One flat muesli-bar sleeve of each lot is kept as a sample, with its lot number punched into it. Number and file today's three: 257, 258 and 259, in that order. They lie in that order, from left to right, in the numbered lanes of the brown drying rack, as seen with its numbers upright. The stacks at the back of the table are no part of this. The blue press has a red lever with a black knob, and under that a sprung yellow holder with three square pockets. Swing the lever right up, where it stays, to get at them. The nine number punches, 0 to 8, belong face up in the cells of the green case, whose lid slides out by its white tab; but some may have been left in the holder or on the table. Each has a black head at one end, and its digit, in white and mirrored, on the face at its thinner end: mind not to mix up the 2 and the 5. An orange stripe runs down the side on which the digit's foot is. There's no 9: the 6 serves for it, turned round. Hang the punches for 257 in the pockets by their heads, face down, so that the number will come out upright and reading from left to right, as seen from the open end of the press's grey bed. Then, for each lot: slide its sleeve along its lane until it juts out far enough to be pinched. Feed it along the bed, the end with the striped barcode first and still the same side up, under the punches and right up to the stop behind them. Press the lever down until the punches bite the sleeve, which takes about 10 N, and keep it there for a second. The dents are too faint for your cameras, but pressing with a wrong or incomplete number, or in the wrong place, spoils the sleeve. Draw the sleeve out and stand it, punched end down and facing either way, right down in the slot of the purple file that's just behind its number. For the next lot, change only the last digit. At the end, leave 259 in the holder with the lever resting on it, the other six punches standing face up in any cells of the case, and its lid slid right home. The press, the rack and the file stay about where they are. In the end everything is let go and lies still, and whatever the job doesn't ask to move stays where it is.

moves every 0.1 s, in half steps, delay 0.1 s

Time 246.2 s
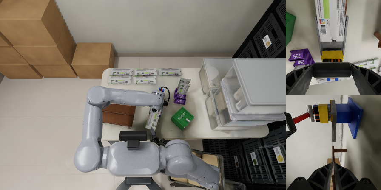C561 R514784338481503598498600496002e585737253 L525752374514590541405501530056e440680343

R519500563504512500500
R515498549504508500500e482516503
R512500533e488510497
R509500526
R505500512
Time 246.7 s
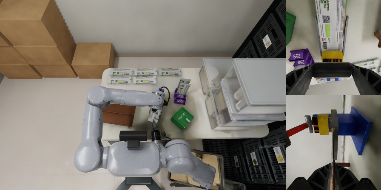C561 R518784351489502599499600498002e582741255 L525752374514590541405501530056e440680343

R502498506
R502498504
R502498504
R502498504
R502498504
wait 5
L498514494
L497528490
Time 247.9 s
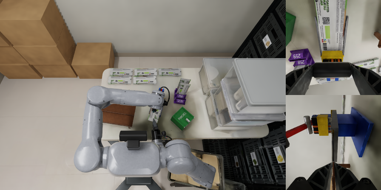C561 R518784352489501599499600498002e582741256 L525752374514590541405501530056e440681343

L497536488
L497534490
L498526494e504496500
L500522496e506490500
L500518498
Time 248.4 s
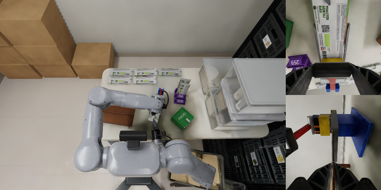C561 R518784352489501599499600498002e582741256 L524760372513590541405500530056e440683343

L500520496
L500514498
L500510498
L500510498
L500510498
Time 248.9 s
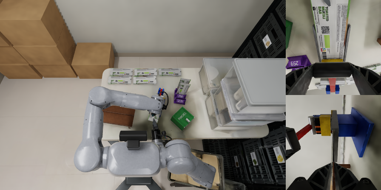C561 R519784352489501599499600499002e582741256 L524761372513590541405500530056e441682343

L500510498
L500510498
L500510498
L500510498
L500510498
L500510498
L500510498
L500510498
L500510498
L500510498
L500510498
L500510498
L500510498
L500510498
R498500498500500500490 L500498500
R498500500 L500484502
R498502500 L502474504
R500502500 L502472506
L502480504
Re493500486 L502484504
R495500486e493498476 L500490502e502480498
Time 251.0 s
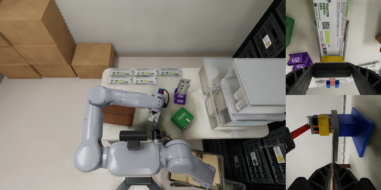C561 R518784352489501599499600499001e582741255 L524756373513590541405500530056e441680343

R493500474 L500494500e502480498
R483490443496500502500
R475482415494498502500
R490460428488490505500
R510438459482486505500e567424486
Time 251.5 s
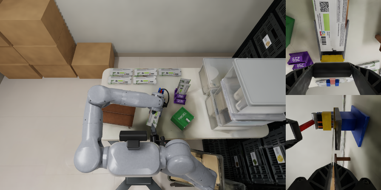C561 R515781340487503599498600496001e582738249 L524755373513590541405500531056e441678342

R519440483488488503500e560430495
R513456485492492502500
R508482492494494500500
R504494498 Le502490498
Le502490498
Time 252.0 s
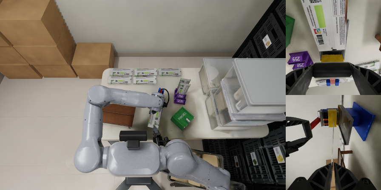C561 R517771336480511597497599488001e593726248 L524755373514590541405500531056e441677342

hold
hold
hold
R518494497501490490500 L500500498498502500520
R534488490503480480500 L500500498498502500520
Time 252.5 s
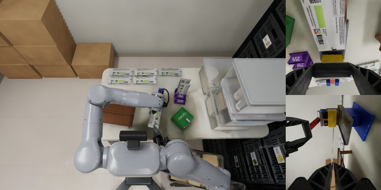C561 R518770335479512597498599488001e595723250 L524755373514590541405500531057e441676342

R555482485504466468500 L497476490500500500517
R565478481504458462500 L493450482
R571476480506454456500 L507434490499502486500
R567478480504452456500 L520432499497504472500
R567480486504452454500 L537460524494506454500
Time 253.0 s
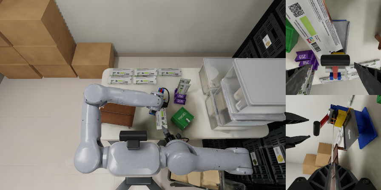C561 R533765332455517588528596496001e607694271 L525747370519590538406507532075e437674342

R568482490504454454500 L554488543491510444500
R574482502503456452500 L542510546487506451500
R577480512501458452500 L536510542490504456500
R577476522501460450500 L526508531492502468500
R576476528503462448500e428398532 L515508521495502480500
